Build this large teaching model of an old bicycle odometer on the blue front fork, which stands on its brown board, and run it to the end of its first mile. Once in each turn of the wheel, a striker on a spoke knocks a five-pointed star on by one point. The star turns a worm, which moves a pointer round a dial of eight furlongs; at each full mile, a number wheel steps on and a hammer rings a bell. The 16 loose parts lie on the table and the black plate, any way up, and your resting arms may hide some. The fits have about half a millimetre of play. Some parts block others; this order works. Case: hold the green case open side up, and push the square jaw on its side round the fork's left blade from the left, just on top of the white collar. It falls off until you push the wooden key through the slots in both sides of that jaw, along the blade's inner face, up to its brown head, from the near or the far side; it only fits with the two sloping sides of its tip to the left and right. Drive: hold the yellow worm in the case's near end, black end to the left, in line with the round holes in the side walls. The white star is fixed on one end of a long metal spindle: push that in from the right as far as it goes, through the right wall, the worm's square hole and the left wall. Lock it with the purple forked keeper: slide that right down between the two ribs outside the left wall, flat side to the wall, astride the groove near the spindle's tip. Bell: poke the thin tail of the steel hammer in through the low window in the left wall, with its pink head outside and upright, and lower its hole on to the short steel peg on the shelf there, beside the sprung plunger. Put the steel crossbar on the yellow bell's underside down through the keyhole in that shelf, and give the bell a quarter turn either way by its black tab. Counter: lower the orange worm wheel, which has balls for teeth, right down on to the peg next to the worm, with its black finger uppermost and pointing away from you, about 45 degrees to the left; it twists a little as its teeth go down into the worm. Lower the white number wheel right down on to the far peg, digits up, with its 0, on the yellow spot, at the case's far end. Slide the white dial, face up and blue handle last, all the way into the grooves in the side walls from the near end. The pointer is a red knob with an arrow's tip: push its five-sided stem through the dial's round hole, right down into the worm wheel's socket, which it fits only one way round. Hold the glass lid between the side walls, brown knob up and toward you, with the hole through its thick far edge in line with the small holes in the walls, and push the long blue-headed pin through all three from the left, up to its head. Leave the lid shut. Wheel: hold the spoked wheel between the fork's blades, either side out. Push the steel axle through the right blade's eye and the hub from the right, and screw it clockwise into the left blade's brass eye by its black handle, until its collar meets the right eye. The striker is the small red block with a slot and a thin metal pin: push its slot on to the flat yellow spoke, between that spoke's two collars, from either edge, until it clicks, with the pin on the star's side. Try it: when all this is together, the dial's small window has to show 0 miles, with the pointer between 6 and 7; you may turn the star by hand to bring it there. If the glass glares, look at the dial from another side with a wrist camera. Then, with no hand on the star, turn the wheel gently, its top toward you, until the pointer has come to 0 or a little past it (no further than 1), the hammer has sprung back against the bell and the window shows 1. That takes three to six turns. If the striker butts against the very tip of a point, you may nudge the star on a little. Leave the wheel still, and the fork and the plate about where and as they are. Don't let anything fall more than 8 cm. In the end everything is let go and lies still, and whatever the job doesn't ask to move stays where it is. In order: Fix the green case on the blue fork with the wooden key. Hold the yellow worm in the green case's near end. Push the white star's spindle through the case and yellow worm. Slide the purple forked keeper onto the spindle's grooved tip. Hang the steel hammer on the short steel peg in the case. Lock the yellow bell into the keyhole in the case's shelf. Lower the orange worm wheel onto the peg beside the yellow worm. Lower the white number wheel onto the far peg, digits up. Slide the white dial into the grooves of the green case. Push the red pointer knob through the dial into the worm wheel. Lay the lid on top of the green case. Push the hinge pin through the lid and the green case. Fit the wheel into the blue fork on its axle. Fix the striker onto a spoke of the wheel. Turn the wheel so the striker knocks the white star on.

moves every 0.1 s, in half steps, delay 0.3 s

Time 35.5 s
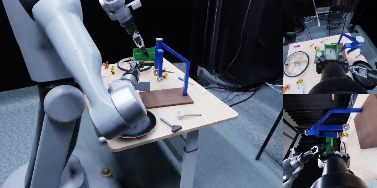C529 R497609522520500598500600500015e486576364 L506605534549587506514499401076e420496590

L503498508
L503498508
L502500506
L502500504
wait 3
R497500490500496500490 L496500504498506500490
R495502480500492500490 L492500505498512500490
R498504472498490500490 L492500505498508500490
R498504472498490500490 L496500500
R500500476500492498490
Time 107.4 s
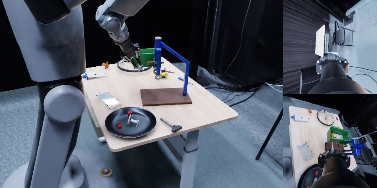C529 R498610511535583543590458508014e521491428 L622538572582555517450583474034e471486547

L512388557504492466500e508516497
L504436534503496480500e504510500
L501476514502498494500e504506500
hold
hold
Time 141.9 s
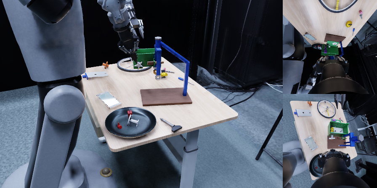C529 R496602499529593523595468508000e505464430 L498591557534548419592499538030e397512596

Re512512493 L514498535477472510500
Re514514493 L514500533477472510500
L514500533477470510500
L512500533477470510500
L512502529477472512500
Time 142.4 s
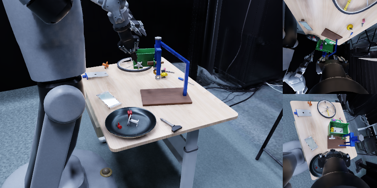C529 R496602499529593523595468508000e507466429 L503589565552533421579517559030e394516596

L512502527477472512500
L510504527477472512500
L508508526477474514500
L508510524477474514500
L508510524477472514500
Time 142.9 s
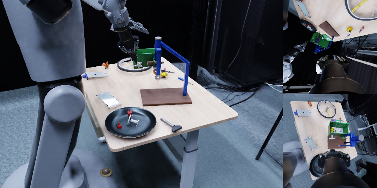C529 R496602499529593523595469508000e507466428 L507588574569522431558538572030e389518595

L503514522477474516500
L503514520477474516500
L505518522477474516500
L503520518475476518500
L501522518477476518500
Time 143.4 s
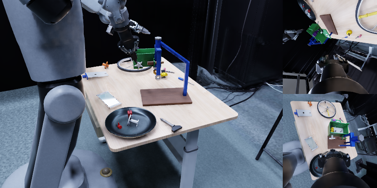C529 R496602499529593523595469508000e507467428 L510590581582519446534560573030e384519594

L501522518479476517500
Re506508498 L499526516477476520500
Re506508498 L501524516477476520500
L501524516477476520500
L501526514477478520500
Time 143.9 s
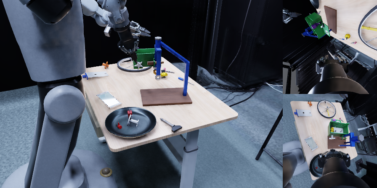C529 R496602499529593523595468508000e507467428 L512595587590523463506578563030e379520593

L499528514477478520500
L499528514479478521500
L499528514479480521500
L501528512477480520500
L499532514477478522500
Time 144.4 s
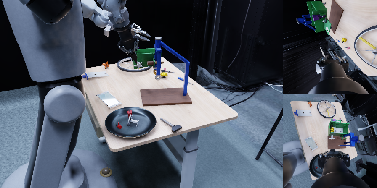C529 R496602499529593523595469508000e508467428 L512603592591534478478588543030e375520592

L501530510479480521500
L503528510479480521500
L505530510477480522500
L507528510477480520500
L507528512479478519500
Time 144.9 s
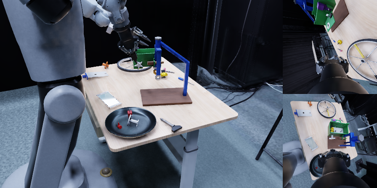C529 R496602499529593523595469508000e508467428 L511611597586549488453587517030e376520593

L509528513479478519500
L511526511477478520500
L511528513479478519500
L513528511479478517500
L513530509477478518500
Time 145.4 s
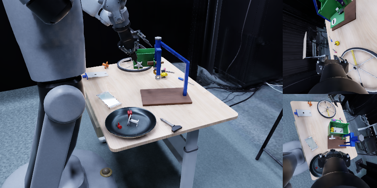C529 R496602499529593523595469508000e508467428 L513619598578562492437577487030e382519594

L513530509477478520500
L515530509477476518500
L518528507477476518500
L516530507477476518500
L520524507479476515500
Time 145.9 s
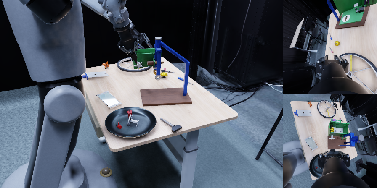C529 R496602499529593523595469508000e508467428 L517627600568573492431559458030e393518596

L518528505477476518500
L522526505477476518500
L522526507477476516500
L520526507477476516500
L518526507479478515500
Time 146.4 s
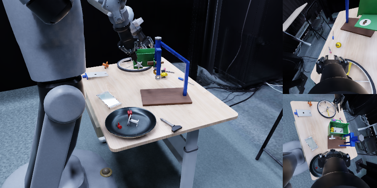C529 R496602499529593523595469508000e508467428 L522634599558581488436536432030e406520596

L518518507483482511500
L513516507487484511500
L505510508494490506500e524500494
L506508504494494504500
L506510504492492505500
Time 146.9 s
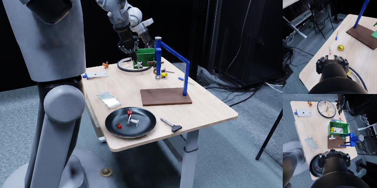C529 R496602499529593523595469508000e508467428 L527639599550585482448513416030e417523594

L506510506492492505500
L504510504492492507500
L506510504492492507500
L508508501492492505500
L502506504496494504500
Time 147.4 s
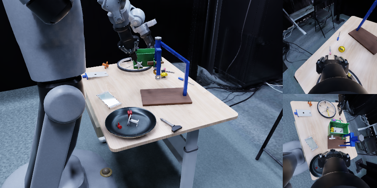C529 R496602499529593523595469508000e508467428 L529642599547586480454505411030e422524593

L498504504
hold
hold
hold
hold
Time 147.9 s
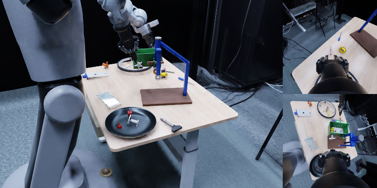C529 R496602499529593523595469508000e508467428 L530643599545587479458500409030e426526592

L508516495
L518528493500502498500
L519530491
L514522499
L510510501
L508510501e522496493
L508510499e523496490
L506512502
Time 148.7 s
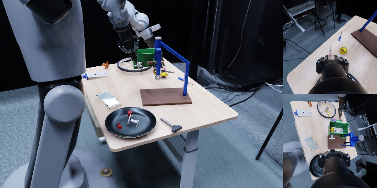C529 R496602499529593523595469508000e508467428 L533649598545586478457500410030e430530591

L508508503
L506512500
L506512498
L506506500
L504502502e514494495
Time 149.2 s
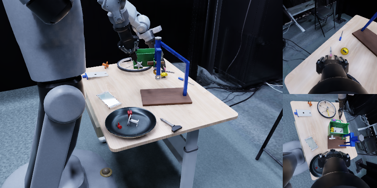C529 R496602499529593523595469508000e508467428 L535652597545586478457500410030e434530589

Le512492495
L500500504502502500469
L502496504500500500469
L502496504500500500480
L502498502500500500488
